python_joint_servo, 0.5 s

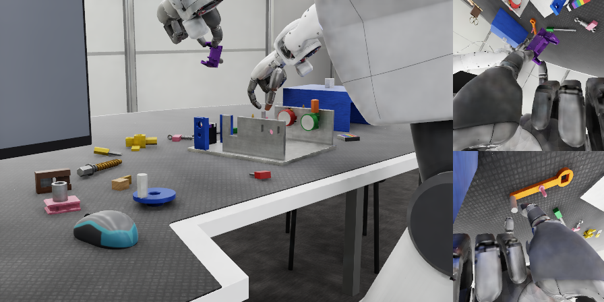R joints 99 -31 -51 51 -60 -1 -2, 607 -308 60, 1 0 -100, -98 20 -1, 24, tips -51 -80 195, -48 -111 195, -28 -79 94, -8 -80 88, 11 -86 81. L joints 117 -56 -39 114 -59 -23 -19, 457 61 242, 7 -64 -76, 100 7 3, 14, tips -46 87 187, -46 113 190, -26 85 90, -5 87 85, 13 92 75. Camera -397 926 251, 67 -72 -20, -73 -68 0
right.servo_j([1.736, -0.536, -0.896, 0.893, -1.040, -0.015, -0.038])
right.gripper.move(0.024)
right.move_thumb(-0.051, -0.080, 0.195)
right.move_index(-0.048, -0.111, 0.195)
right.move_middle(-0.028, -0.079, 0.094)
right.move_ring(-0.008, -0.080, 0.088)
right.move_little(0.011, -0.086, 0.081)
left.servo_j([2.036, -0.969, -0.684, 1.986, -1.031, -0.409, -0.335])
left.gripper.move(0.014)
left.move_thumb(-0.046, 0.087, 0.187)
left.move_index(-0.046, 0.113, 0.190)
left.move_middle(-0.026, 0.085, 0.090)
left.move_ring(-0.005, 0.087, 0.085)
left.move_little(0.013, 0.092, 0.075)

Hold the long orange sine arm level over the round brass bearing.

right.servo_j([1.707, -0.525, -0.895, 0.866, -1.043, -0.037, -0.025])
right.gripper.move(0.027)
left.gripper.move(0.003)
left.move_thumb(-0.046, 0.087, 0.188)
left.move_index(-0.046, 0.112, 0.189)
